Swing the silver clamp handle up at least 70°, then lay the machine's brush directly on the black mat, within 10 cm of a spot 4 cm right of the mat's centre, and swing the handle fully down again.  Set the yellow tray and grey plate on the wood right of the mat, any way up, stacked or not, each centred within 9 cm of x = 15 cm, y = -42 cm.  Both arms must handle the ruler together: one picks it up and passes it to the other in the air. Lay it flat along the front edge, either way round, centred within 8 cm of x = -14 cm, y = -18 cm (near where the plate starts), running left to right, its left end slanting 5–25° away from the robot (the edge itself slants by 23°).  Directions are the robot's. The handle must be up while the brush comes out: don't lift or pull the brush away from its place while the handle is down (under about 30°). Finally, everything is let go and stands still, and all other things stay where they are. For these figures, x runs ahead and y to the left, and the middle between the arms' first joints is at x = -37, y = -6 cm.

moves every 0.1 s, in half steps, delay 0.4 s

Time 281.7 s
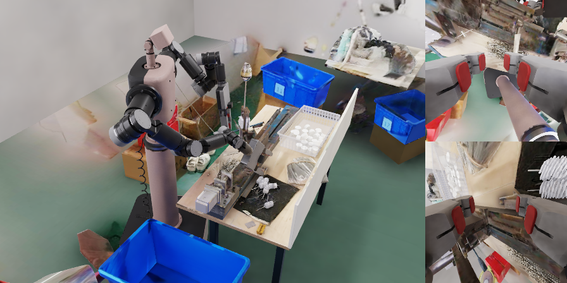C535 R573823667543572555455569443104e478736581 L521785693513598484476487404055e498732744

hold
L500500500500500500506
hold
hold
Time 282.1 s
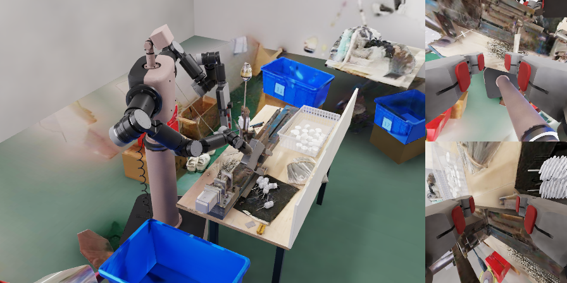C535 R573823667543572555455569443104e478736581 L521785693513598484476487404049e498732744

hold
hold
L500500500500500500507
hold
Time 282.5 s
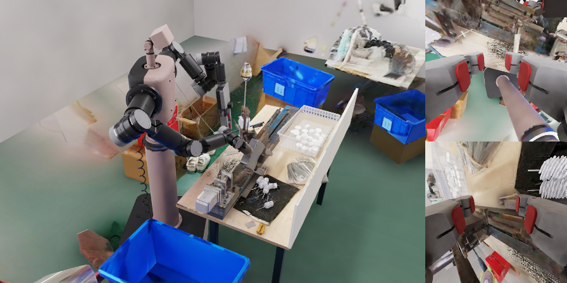C535 R573823667543572555455569443104e478736581 L521785693513598484476487404053e498732744

hold
hold
hold
hold
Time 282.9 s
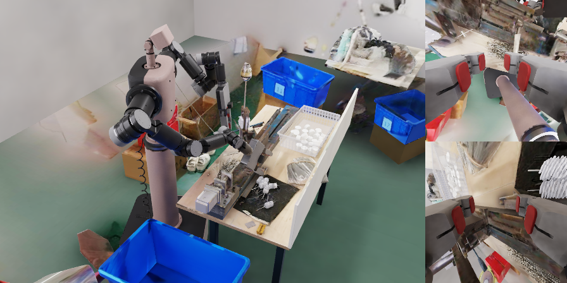C535 R573823667543572555455569443104e478736581 L521785693513598484476487404056e498732744

hold
L500500500500500500506
hold
hold
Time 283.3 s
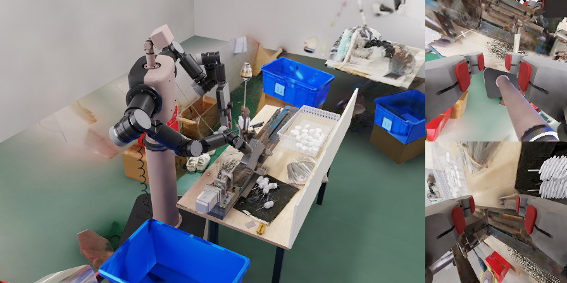C535 R573823667543572555455569443104e478736581 L521785693513598484476487404049e498732744

hold
hold
L500500500500500500506
hold
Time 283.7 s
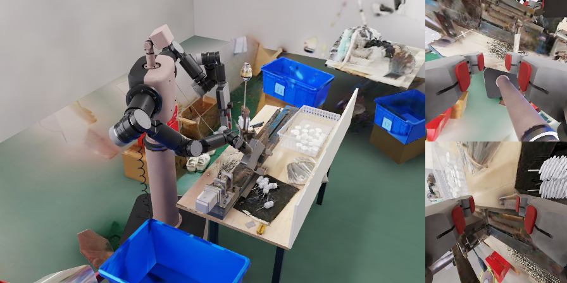C535 R573823667543572555455569443104e478736581 L521785693513598484476487404054e498732744

hold
hold
hold
L500500500500500500505
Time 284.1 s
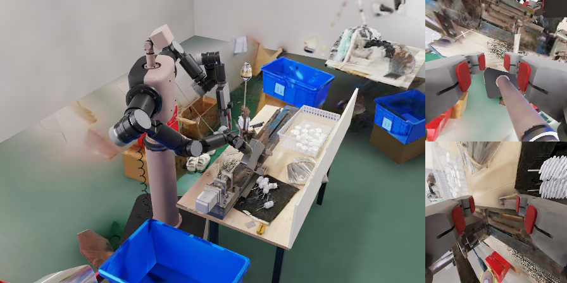C535 R573823667543572555455569443104e478736581 L521785693513598484476487404056e498732744

hold
L500500500500500500505
hold
hold
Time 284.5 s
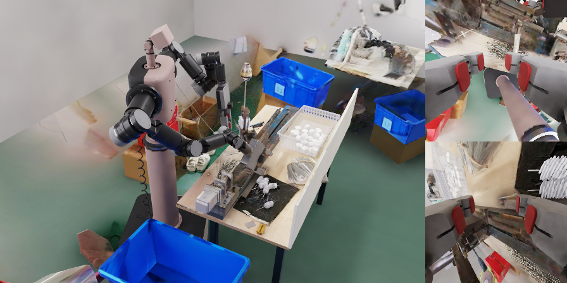C535 R573823667543572555455569443104e478736581 L521785693513598484476487404050e498732744

hold
hold
L500500500500500500507
hold
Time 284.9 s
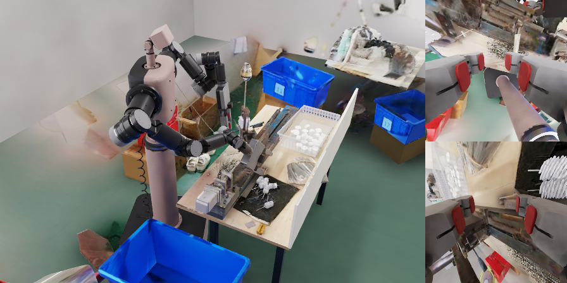C535 R573823667543572555455569443104e478736581 L521785693513598484476487404053e498732744

hold
R505486503
R510470507
R514438487497500501500
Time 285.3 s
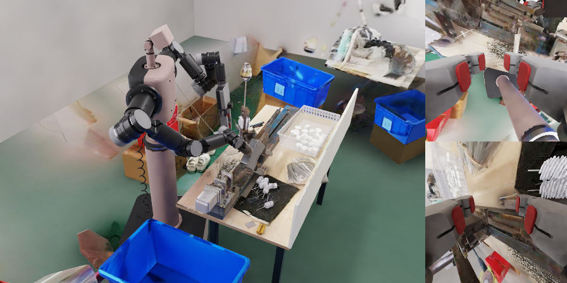C535 R573823667543572555455569443104e478736581 L521785693513598484476488404056e498732744

R519410465
R511442463497498501486 L500500500500500500506
R494486472495496502486
R487502477494496503500
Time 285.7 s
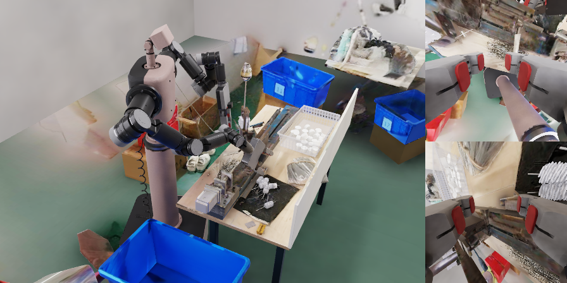C535 R573818666541574553454567442106e479734580 L521785693513598484476488404049e498732744

R488502476494496503500
R488502476492496502500
R487502477492496502500 L500500500500500500506
R487502477495496502500
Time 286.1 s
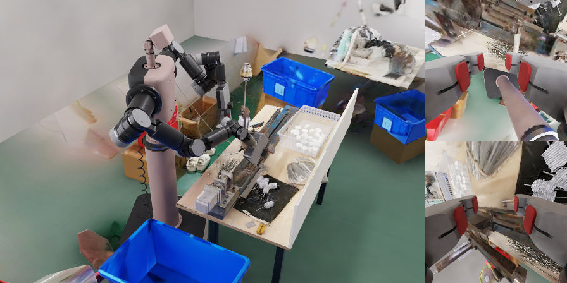C535 R574811658539576552454565439092e481731575 L521785693513598484476488404054e498732744

R487502477495496502500e497508494 L500500500500500500505
R485502476494496503487e496506498
R484504478494498503487
R486504479495498502500
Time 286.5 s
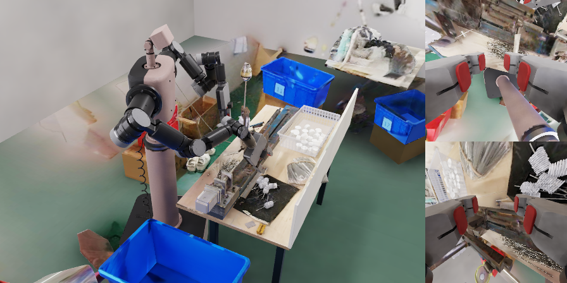C535 R571811653536579549455561435092e482730573 L521785693513598484476488404056e498732744

R487504477495496502500
R486506475494496503500 L500500500500500500506
R485504476494496503500
R485504476494498503500
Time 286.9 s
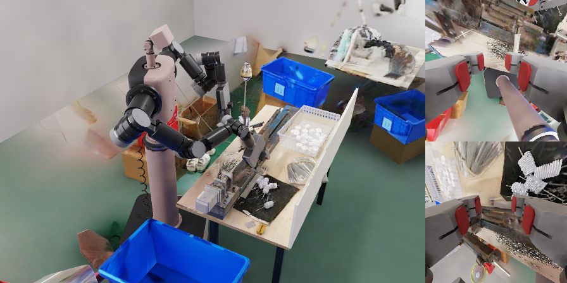C535 R568812650533582546455557431079e482731572 L521785693513598484476488404049e498732744

R485504476494498503500
R491502486
R494502486497498501487 L500500500500500500506
R488504480495496502487
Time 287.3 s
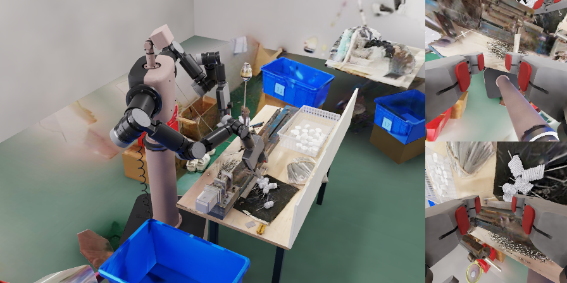C535 R565814644530585543455552427079e482731570 L521785693513598484476488404054e498732744

R485504476494496503500
R485504476494496503500
R487504477494496503500e498506499
R487504477495496502500e496508500
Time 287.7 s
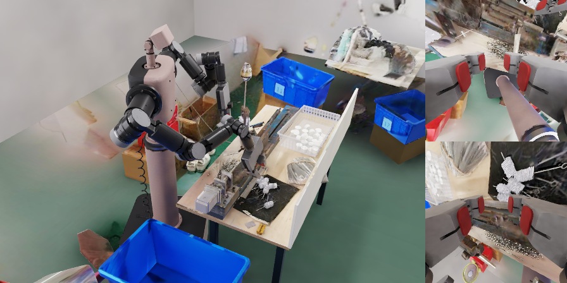C535 R562815640528587540456549425067e482730568 L521785693513598484476488404056e498732744

R485504481495498502500
R485506476494498503500 L500500500500500500505
R491502486
R492502485495498502487
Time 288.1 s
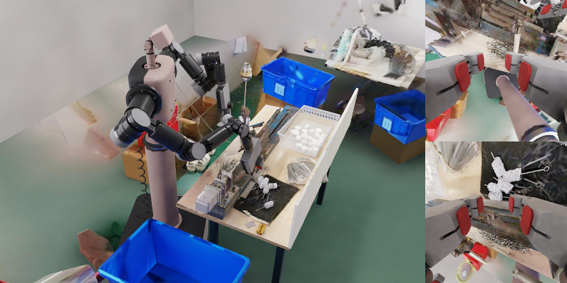C535 R559816635524590537457544421067e482730567 L521785693513598484476488404049e498732744

R488504480495496502487
R487506477495496502500
R485506476494496503500 L500500500500500500507
R486506479494496503500
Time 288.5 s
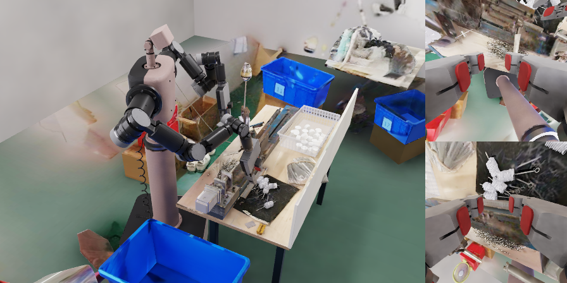C535 R556817631522592534457540419050e482730566 L521785693513598484476488404054e498732744

R490504481495498502500
R490504481495498502500
R491504484496498503500
R490504485496498503500 L500500500500500500505
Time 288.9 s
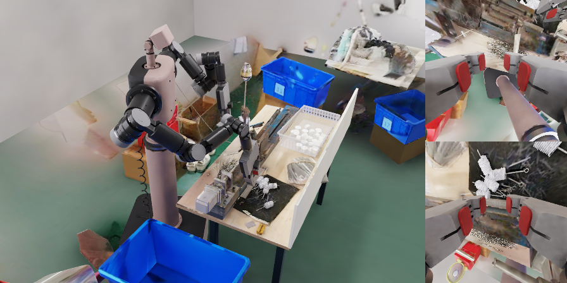C535 R553818627519593530459536416054e482730565 L521785693513598484476488404056e498732744

R492502489
R497506494 L500500500500500500505
R499510497498498499500
R499512497e496510512
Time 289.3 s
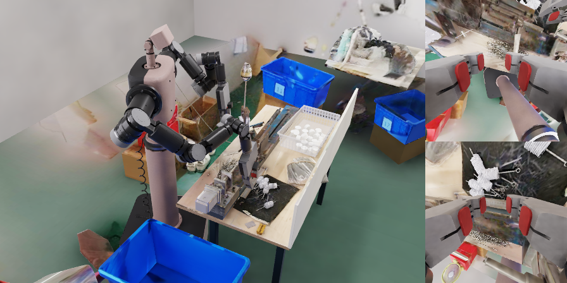C535 R551819623517595527459532415054e482730565 L521785693513598484476488404050e498732744

R500510500e495510509
R497510501
R499508497 L500500500500500500507
R499508497
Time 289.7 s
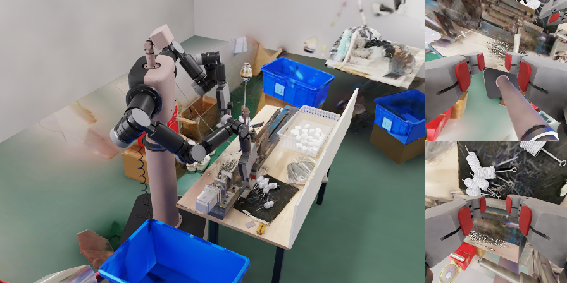C535 R550821621517595526460531414054e482731564 L521785693513598484476488404054e498732744

R498508499
R498506499
R500506500
R500504500 L502500501500500500505
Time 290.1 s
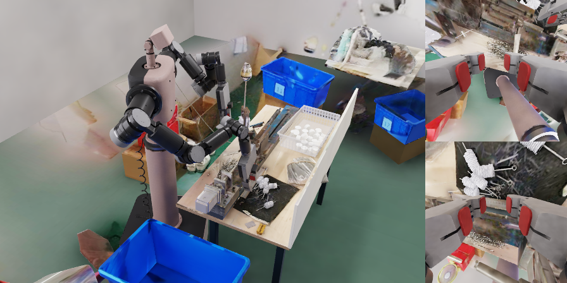C535 R550822622516595527460531414054e481732565 L521785693513598484476488404056e498732744

R500504500
R501504498 L500500500500500500505
R501504498
R498504499
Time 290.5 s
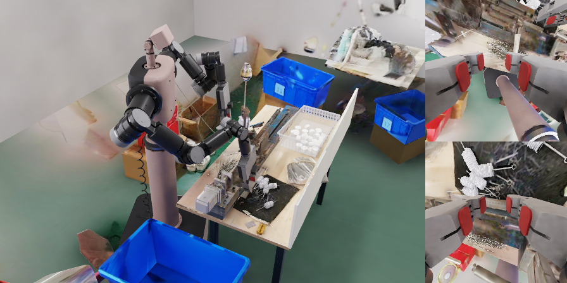C535 R550824622516595527460531414054e481733565 L521785693513598484476487404049e498732744

R500504500
R499506497e500500509
R500504500 L500500500500500500506
R500504500
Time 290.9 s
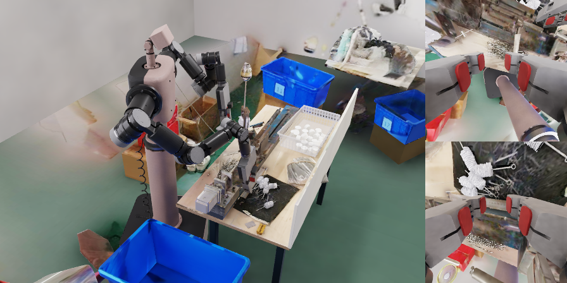C535 R550825621516595527460531414054e481733565 L521785693513598484476487404055e498732744

R500504500
hold
hold
L500502500500500500505
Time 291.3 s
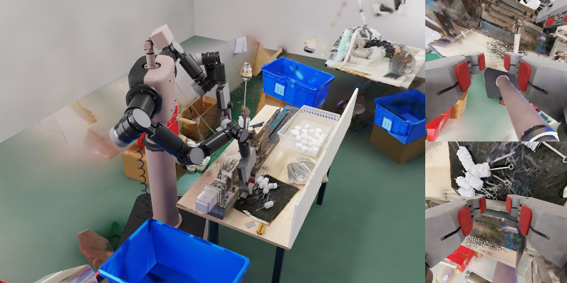C535 R550826621516595526460531414054e480734565 L521785693513598484476487404056e498732744

hold
L500500500500500500505
hold
hold
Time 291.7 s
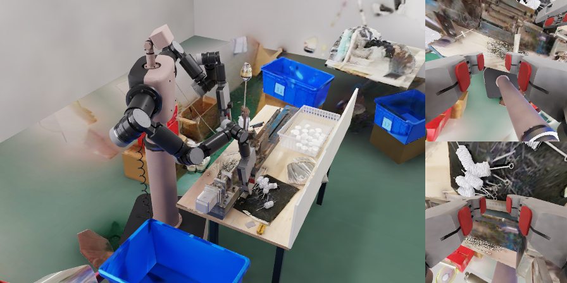C535 R549826621516595526460531414054e480734565 L521785693513598484476487404048e498732744

hold
hold
L500500500500500500507
hold
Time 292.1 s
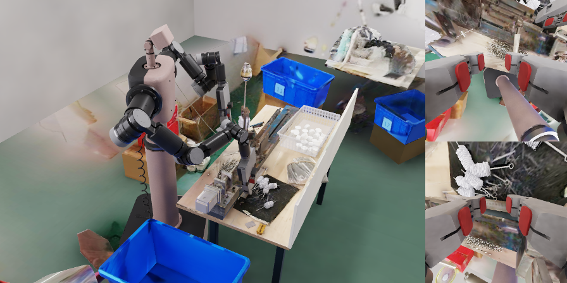C535 R549826621516595526460531414054e480734565 L521785693513598484476487404054e498732744

hold
hold
hold
L500500500500500500506
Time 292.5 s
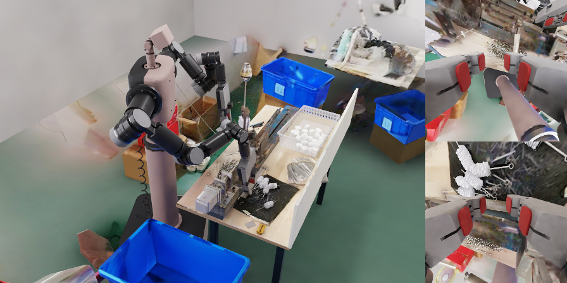C535 R549826621516595526460531414054e480734565 L521785693513598484476487404056e498732744

hold
hold
hold
hold
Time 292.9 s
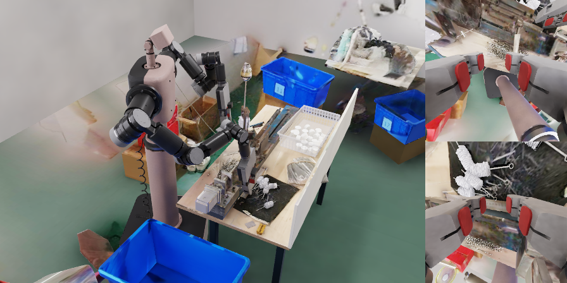C535 R549826621516595526460531414054e480734565 L521785693513598484476487404050e498732744

hold
hold
L500500500500500500506
hold
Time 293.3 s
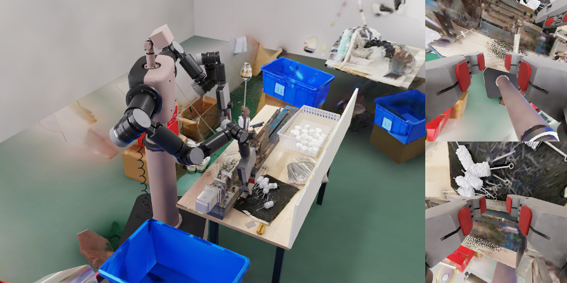C535 R549826621516595526460531414054e480734565 L521785693513598484476487404055e498732744

hold
hold
hold
L500500500500500500506
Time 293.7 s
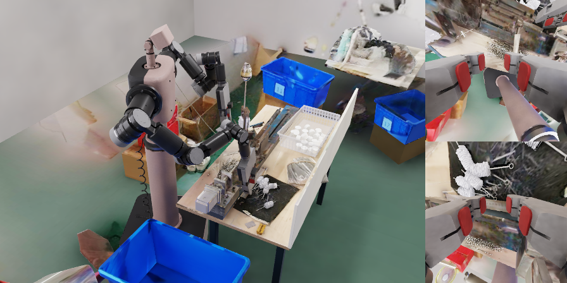C535 R549826621516595526460531414054e480734565 L521785693513598484476487404055e498732744

hold
hold
hold
hold
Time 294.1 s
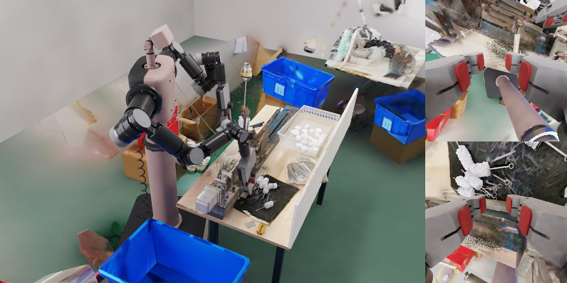C535 R549826621516595526460531414054e480734565 L521785693513598484476487404050e498732744

hold
hold
L500500500500500500506
hold
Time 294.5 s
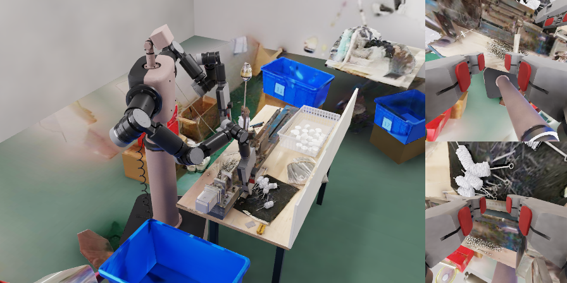C535 R549826621516595526460531414054e480734565 L521785693513598484476487404055e498732744

hold
hold
hold
L500500500500500500506
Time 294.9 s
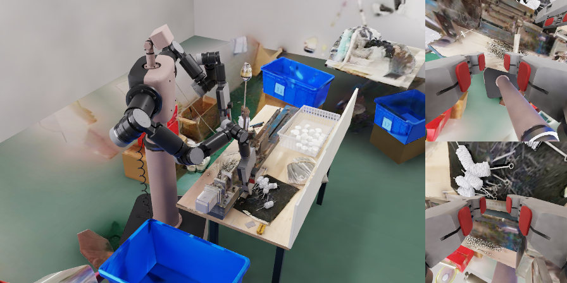C535 R549826621516595526460531414054e480734565 L521785693513598484476487404055e498732744

hold
hold
hold
hold
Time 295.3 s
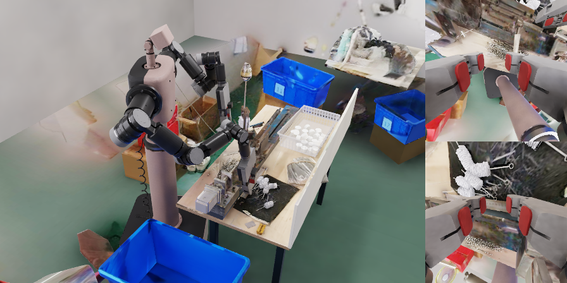C535 R549826621516595526460531414054e480734565 L521785693513598484476487404049e498732744

L500500500500500500505
hold
L500500500500500500505
hold
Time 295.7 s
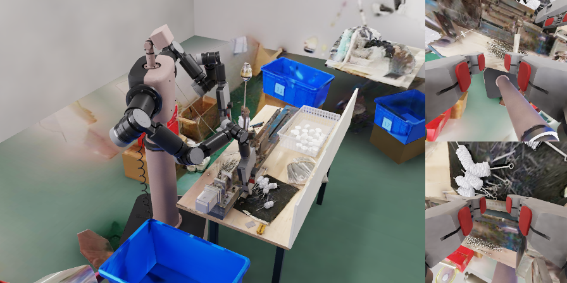C535 R549826621516595526460531414054e480734565 L521785693513598484476487404055e498732744

hold
hold
hold
L500500500500500500507
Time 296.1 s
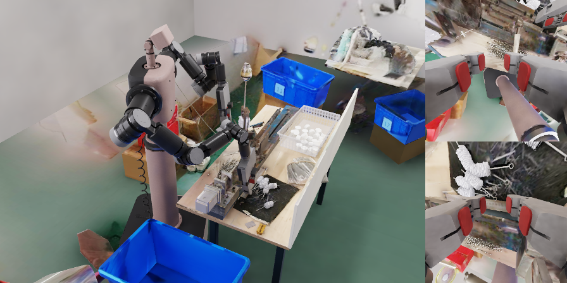C535 R549826621516595526460531414054e480734565 L521785693513598484476487404054e498732744

hold
hold
hold
hold
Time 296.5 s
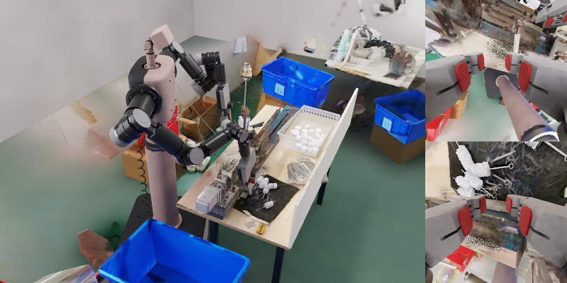C535 R549826621516595526460531414054e480734565 L521785693513598484476487404050e498732744

hold
hold
L500500500500500500506
hold
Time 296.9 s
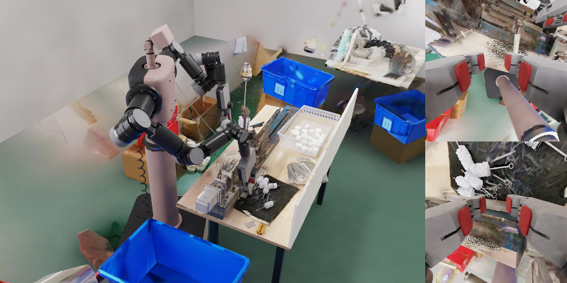C535 R549826621516595526460531414054e480734565 L521785693513598484476487404055e498732744

hold
R498502499499500502488
R499504497499500502488
R498504499 L500500500500500500506
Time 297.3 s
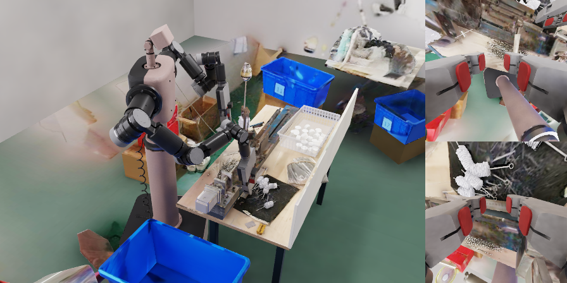C535 R549826621516595526460531414054e480734565 L521785693513598484476487404055e498732744

R498506499
L500500500500500500505
R499502497500500500488
R499504497500500500488
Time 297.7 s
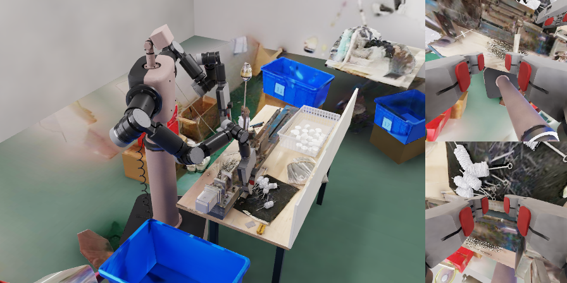C535 R549827620516595526460530413042e480734565 L521785693513598484476487404050e498732744

R498506499
R496506498
R498504499 L500500500500500500506
R499504497497500501488
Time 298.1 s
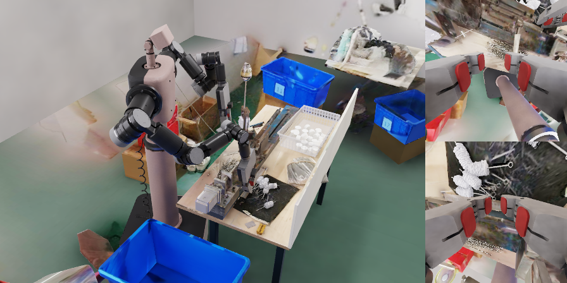C535 R549828621516595526460531414031e480734565 L521785693513598484476487404055e498732744

R499504497497500501490
R498504499
R496504498
R498504499 L500500500500500500506
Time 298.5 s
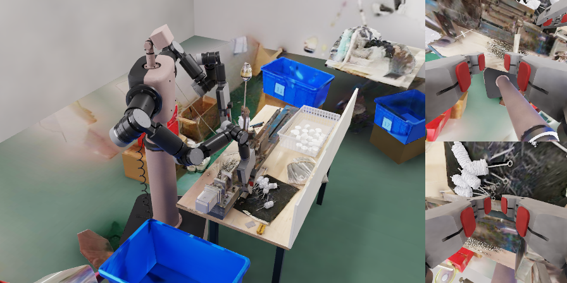C535 R549829620516595526460530413018e480735565 L521785693513598484476487404055e498732744

R498504499500500500490
R499504497500500500489
R497506496
R497506496
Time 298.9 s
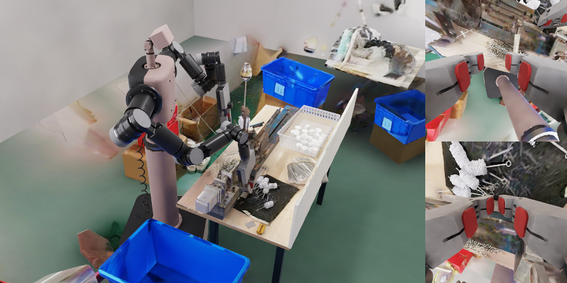C535 R549829620516595526460530413019e480735565 L521785693513598484476487404049e498732744

R498504499
R500504500
R500504500 L500500500500500500506
R498506499
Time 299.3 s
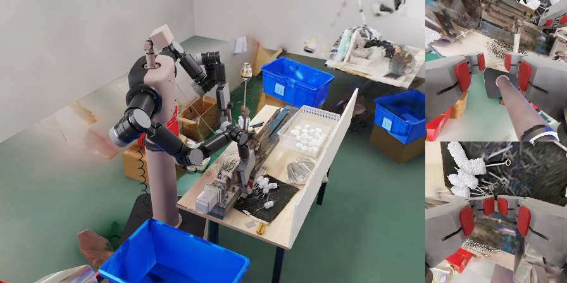C535 R548830620516595526460530413008e479735565 L521785693513598484476487404054e498732744

R498506499
R498506499
hold
R500504500 L500500500500500500507
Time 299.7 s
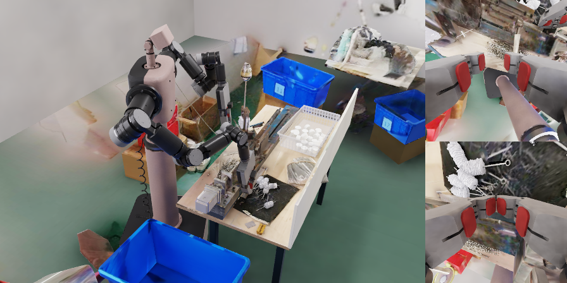C535 R549830620516595526460530413007e479736565 L521785693513598484476487404055e498732744

R500504500
R500506500
R500506500
R498506499
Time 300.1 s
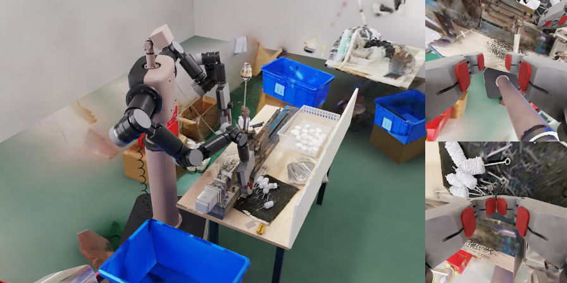C535 R548831620516595526460530413007e479736565 L521785693513598484476487404051e498732744

L500500500500500500505
hold
R500504500 L500500500500500500506
R500506500
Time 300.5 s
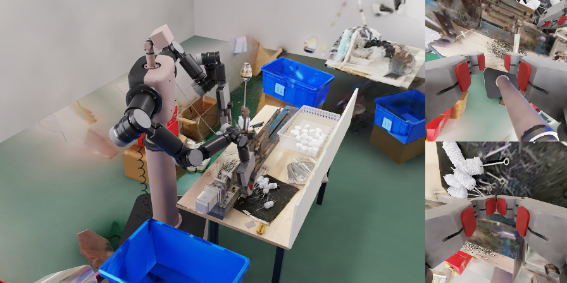C535 R548832619516595526460530413007e479736565 L521785693513598484476487404056e498732744

R500506500
R500506500
R498504499
R500504500 L500500500500500500507
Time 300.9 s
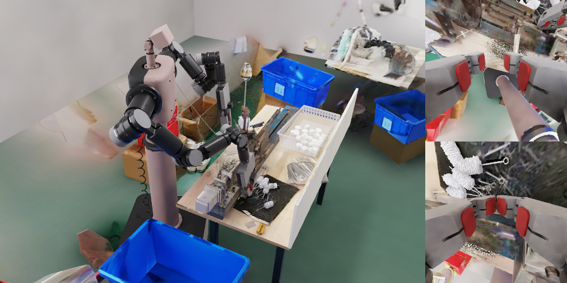C535 R548833619516595525460530413007e479737565 L521785693513598484476487404054e498732744

R500506500
R500506500
R500504500
R500500500
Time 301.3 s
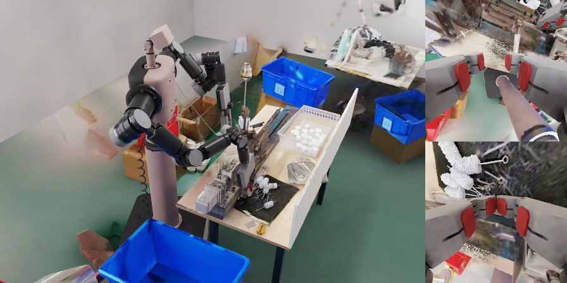C535 R548834619516595526460530413007e479737565 L521785693513598484476487404050e498732744

L500500500500500500505
hold
R498498499 L500500500500500500505
R498496499
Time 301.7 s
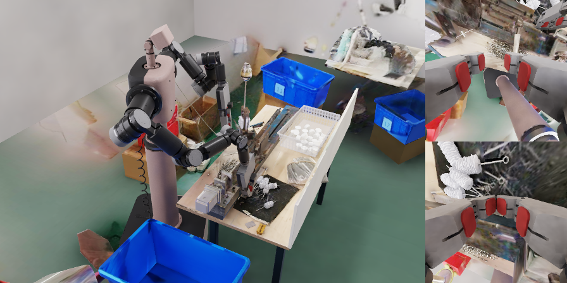C535 R549834619516595526460530413007e479737565 L521785693513598484476487404055e498732744

hold
R499504497
R499508497
R496506486499498502500 L500500500500500500507
